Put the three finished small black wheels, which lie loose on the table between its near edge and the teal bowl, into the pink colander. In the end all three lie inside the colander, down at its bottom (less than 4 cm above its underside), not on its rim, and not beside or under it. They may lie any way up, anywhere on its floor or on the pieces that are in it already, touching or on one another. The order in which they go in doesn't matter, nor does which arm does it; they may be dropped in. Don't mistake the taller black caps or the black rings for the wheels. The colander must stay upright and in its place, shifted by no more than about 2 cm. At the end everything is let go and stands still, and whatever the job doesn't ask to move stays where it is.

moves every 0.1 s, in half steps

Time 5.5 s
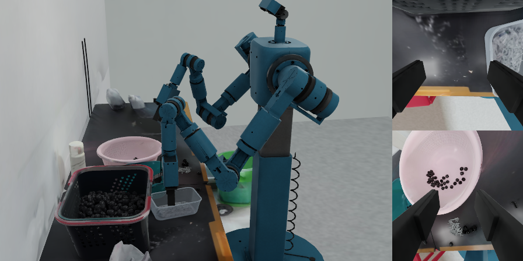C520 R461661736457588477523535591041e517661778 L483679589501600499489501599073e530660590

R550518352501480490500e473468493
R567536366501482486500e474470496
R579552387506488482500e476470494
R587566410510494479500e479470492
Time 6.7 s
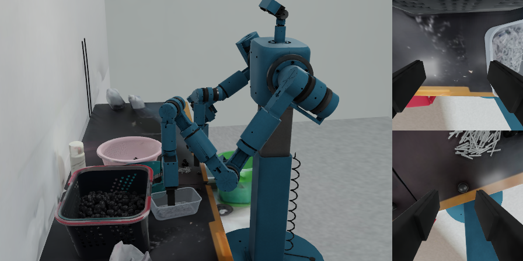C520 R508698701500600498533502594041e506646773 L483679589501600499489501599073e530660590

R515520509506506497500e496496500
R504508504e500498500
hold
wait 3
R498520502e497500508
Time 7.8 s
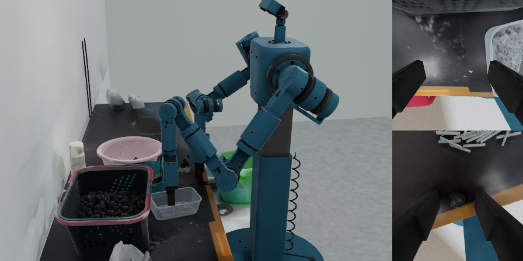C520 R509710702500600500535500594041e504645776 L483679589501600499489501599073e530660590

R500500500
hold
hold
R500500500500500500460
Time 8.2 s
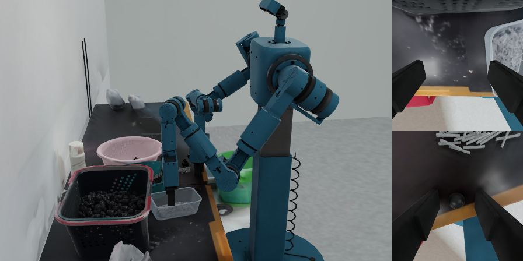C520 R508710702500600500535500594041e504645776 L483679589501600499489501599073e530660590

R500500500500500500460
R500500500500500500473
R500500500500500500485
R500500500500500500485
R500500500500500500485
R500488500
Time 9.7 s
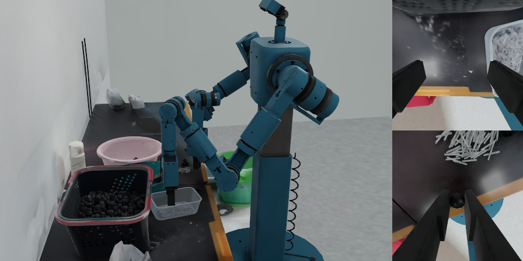C520 R503701702499600497543503590016e502643777 L483679589501600499489501599073e530660590

R328392488469570507490e452444544
R295358498461580506490e446430555
R312352508461572504490e455434550
R378394512474548503490e473454534
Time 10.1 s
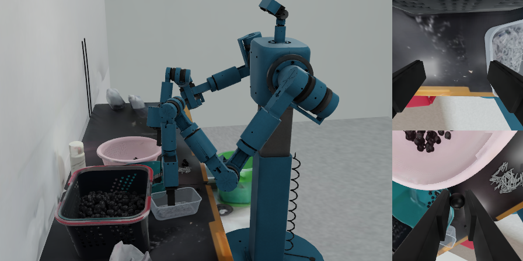C520 R464673701487596475582524552016e493631786 L483679589501600499489501599073e530660590

R453458508490518501490e489482513
R490494503
hold
hold
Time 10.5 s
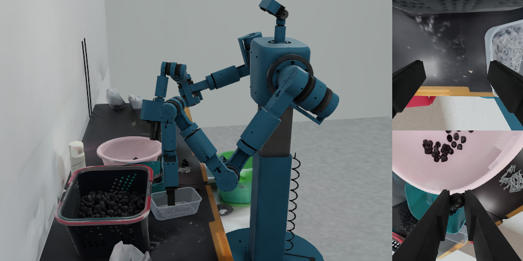C520 R460670702485595473585526546016e492629788 L483679589501600499489501599073e530660590

hold
R492508499500504498490e500500500
R468530501498516496490e500500500
R437556506499532494490e500500502
R412576518499544494490e500498500
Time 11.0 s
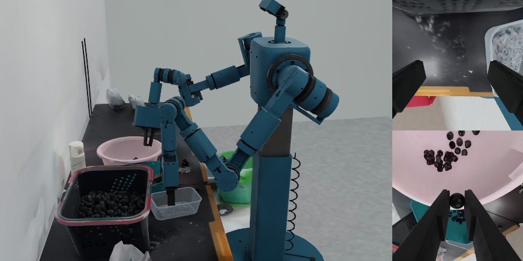C520 R450679702484595474592524531016e492629787 L483679589501600499489501599073e530660590

R394586532496550496490e500500502
R387584549496552498490e500500500
R394572560498548502490e500500500
R412554556500538504490e500498498
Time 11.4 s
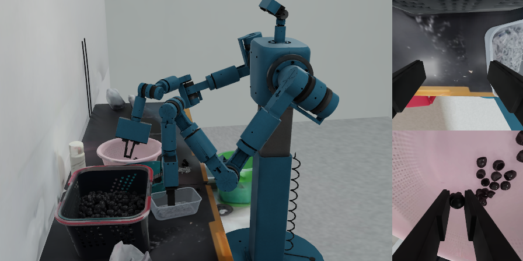C520 R427695712476594478597524495016e492629787 L483679589501600499489501599073e530660590

R446532539502522502490e500498498
R481510514500508502490e500500500
hold
hold
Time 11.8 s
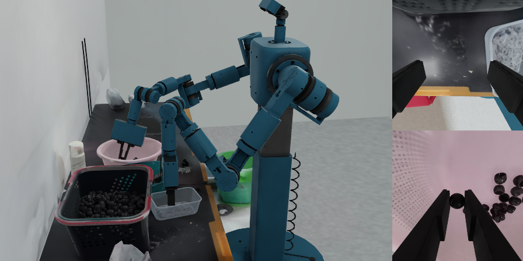C520 R422698715473594480596524488016e492629787 L483679589501600499489501599073e530660590

hold
hold
R500498500500500500525
R500494500500500500525
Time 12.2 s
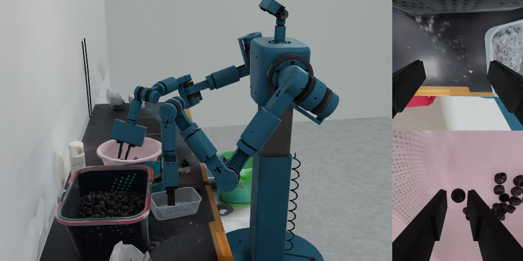C520 R423698715474594480596524488031e492629787 L483679589501600499489501599073e530660590

R500496500500500500516
Re505508494
Re505508494
hold
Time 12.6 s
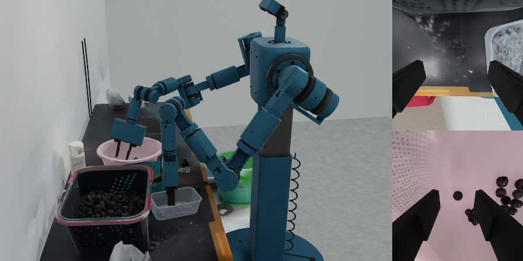C520 R422697717473594480596525487040e492629788 L483679589501600499489501599073e530660590

hold
R513492489498498498500e500500500
R546468464491496491500e500500504
R582438438484492482500e497500508
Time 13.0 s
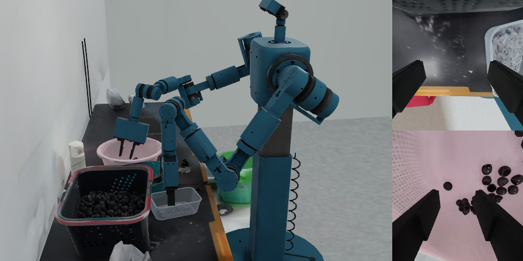C520 R429693712479595476598519489040e492629788 L483679589501600499489501599073e530660590

R609410430478488480500e497500510
R625390436476486482500e498504516
R621382453479484484500e497502514
R607390476483484488500e497500510
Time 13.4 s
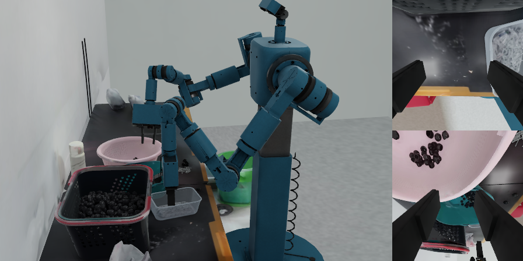C520 R456670699496591459600504498040e492630790 L483679589501600499489501599073e530660590

R581410492486486495500e499502510
R548444499492492497500e500502504
R516480500e500500500
hold
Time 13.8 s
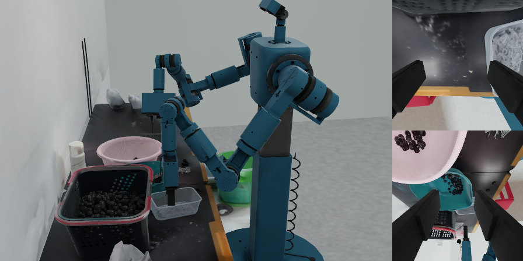C520 R465660698500589455600501503040e492630791 L483679589501600499489501599073e530660590

hold
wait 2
R509510489e501500492
R532534459504496498500e505500472
R561566430512492497500e509498445
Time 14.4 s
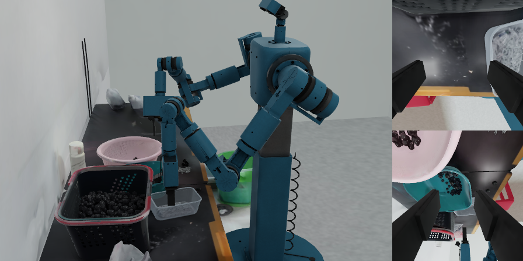C520 R467663695500590456600502504040e492630790 L483679589501600499489501599073e530660590

R589592410517490496500e517498425
R608608402516488498500e524500414
R613614410516490500500e531500413
R612610426516490502500e534500415
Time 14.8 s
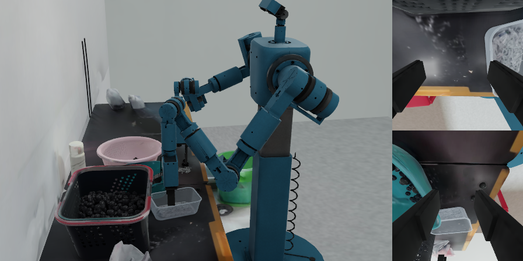C520 R491688673505595468599499511040e497629770 L483679589501600499489501599073e530660590

R596596443516490506500e536500423
R574572461512492505500e530498441
R546542478506494503500e517498466
R517516492e507500489
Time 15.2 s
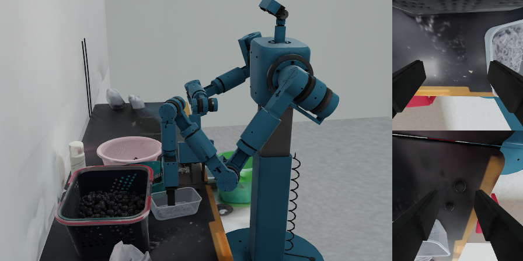C520 R506701665504597475599500517040e503629759 L483679589501600499489501599073e530660590

R502504500
hold
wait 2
R503518494e502504498
R509550489496500500500e506508497
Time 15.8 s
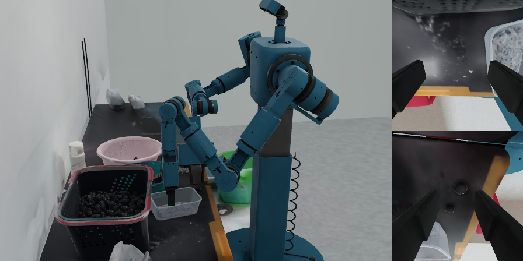C520 R506704664504596474599500517040e503630758 L483679589501600499489501599073e530660590

R509554491e506510499
R504526498e504506498
R500504500
hold
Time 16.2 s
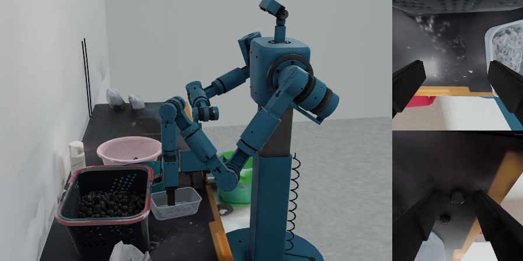C520 R507709663504596473599500517040e504631758 L483679589501600499489501599073e530660590

hold
hold
R500500500500500500461
R500500500500500500461
R500500500500500500474
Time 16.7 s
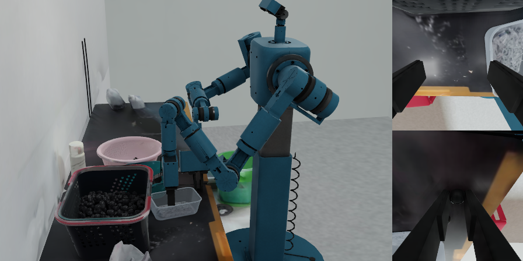C520 R507709663504596473599500516016e504631758 L483679589501600499489501599073e530660590

R500500500500500500485
R500500500500500500485
R500500500500500500485
R500490504
R499478506
R499472506e505518509
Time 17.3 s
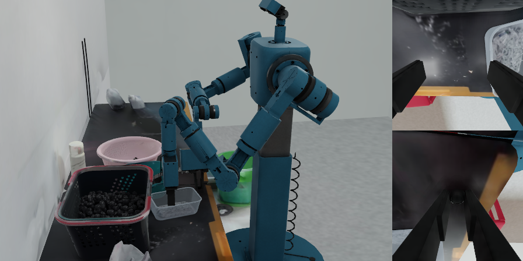C520 R507707664504596474599500517016e504630759 L483679589501600499489501599073e530660590

R497472506e509528509
R504486500
hold
hold
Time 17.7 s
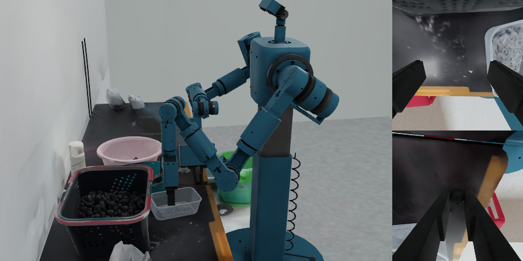C520 R507704665504596474599500516016e504633761 L483679589501600499489501599073e530660590

hold
R481488514500502500490e493500513
R433454554500508498490e473496548
R384412597500516498490e456490584
R355384633500522502490e449484608
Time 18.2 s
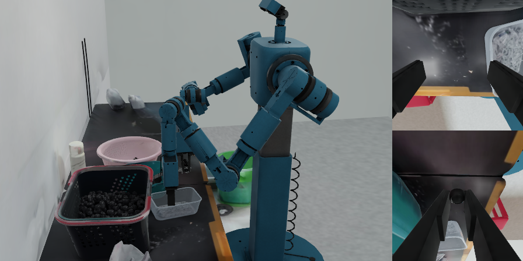C520 R490691680504597474600498509016e499632772 L483679589501600499489501599073e530660590

R357374649498522504490e455482614
R384388640496518504490e466484601
R429426594496512504490e482488567
R472470536e494494525
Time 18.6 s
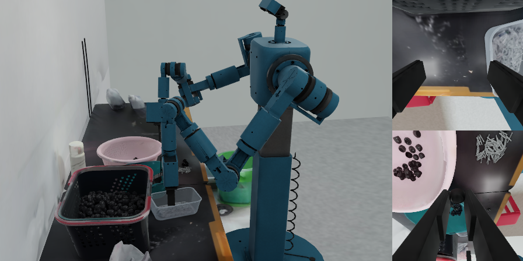C520 R469672705498596472600501496016e492630790 L483679589501600499489501599073e530660590

R496496504
hold
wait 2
R480510500500506500490e500500498
R429542503500518502490e502506502
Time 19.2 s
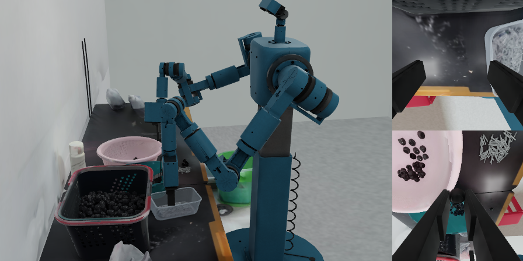C520 R467672705497596472600502495016e492629791 L483679589501600499489501599073e530660590

R374578520499532508490e505516507
R339602549501540514490e509522511
R338608577506536517490e509522509
R363592589510530517490e507518507
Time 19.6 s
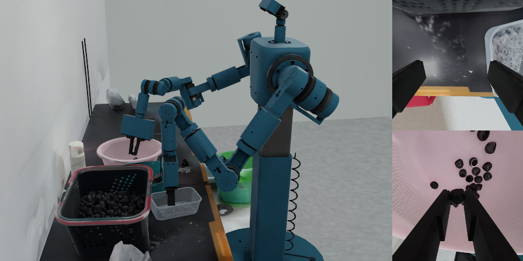C520 R431693715478595477594514468016e493633791 L483679589501600499489501599073e530660590

R418558562507518511490e506512505
R471522525502506504490e502504502
R495504506
hold
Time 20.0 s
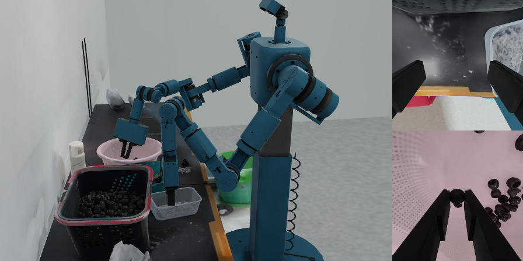C520 R424699721473594480591518463016e494634792 L483679589501600499489501599073e530660590

hold
hold
R500496500500500500525
R500494500500500500525
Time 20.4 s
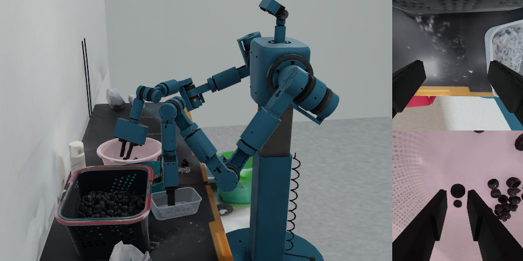C520 R424699721473594480591518463031e494635792 L483679589501600499489501599073e530660590

R500496500500500500517
Re503506492
Re505506492
hold
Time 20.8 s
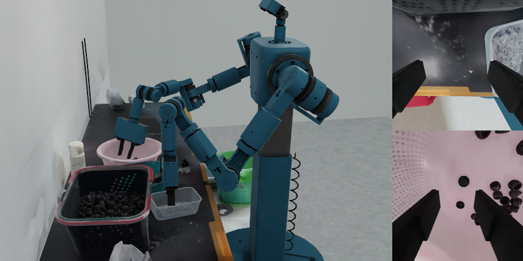C520 R424698722473594480591518463040e494635792 L483679589501600499489501599073e530660590

hold
R510488483498496500500e500498496
R542458438488488497500e499494492
R583422391478478494500e497490488
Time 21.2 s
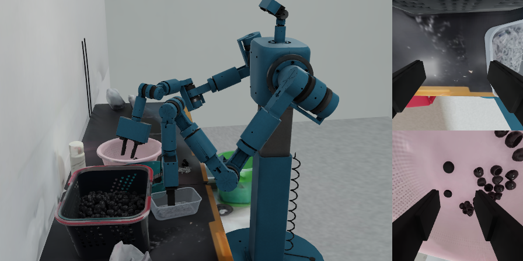C520 R431693713477594473594514468040e494634792 L483679589501600499489501599073e530660590

R617392369475468494500e496484483
R643372371473462493500e494482483
R655368390474458496500e494482483
R646382420478462498500e496484483
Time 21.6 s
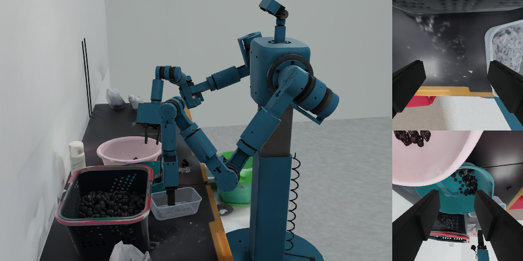C520 R462667688492587451600505494040e493631789 L483679589501600499489501599073e530660590

R619408451484470498500e497488488
R573446477490480499500e499492492
R525478490496492502500e500498496
R502494498
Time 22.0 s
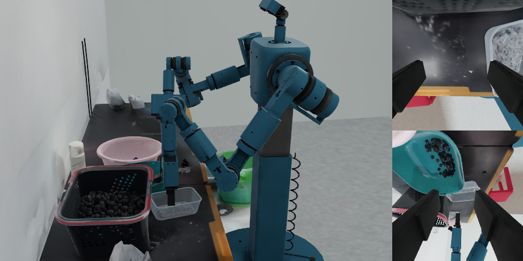C520 R476657683500584446600505506040e492630787 L483679589501600499489501599073e530660590

hold
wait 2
R505512490500500498500e503504492
R526548462504498496500e509508473
R550592435509494495500e519514450
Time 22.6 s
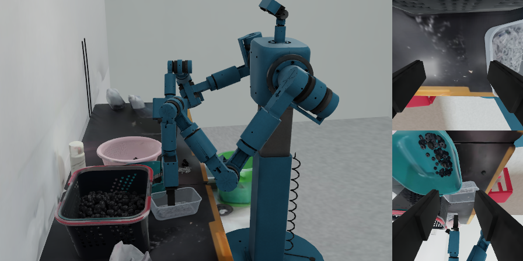C520 R479663677501585447600503508040e494630783 L483679589501600499489501599073e530660590

R572624419511492493500e526520434
R582636415513492493500e533520427
R586636424512492497500e539520425
R578620437510492501500e539518433
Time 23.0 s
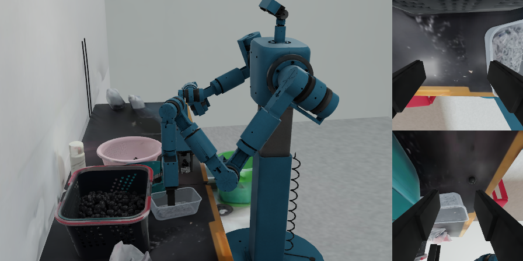C520 R496692660507589454599499514040e500634769 L483679589501600499489501599073e530660590

R563594454508494503500e533514447
R539554472e521508468
R515520489e509504489
R502504498
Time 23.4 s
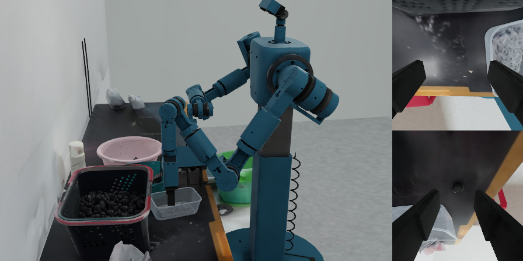C520 R504702654507590457599500516040e505636761 L483679589501600499489501599073e530660590

hold
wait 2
R501512492e513510489
R504540476e537530469
R509546473502500498500e544532464
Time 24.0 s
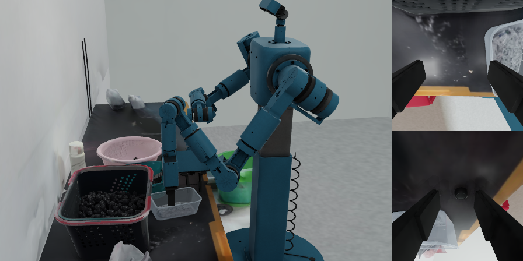C520 R503706653506590457599500515040e508639759 L483679589501600499489501599073e530660590

R509522487e524514478
R504504496
hold
hold
hold
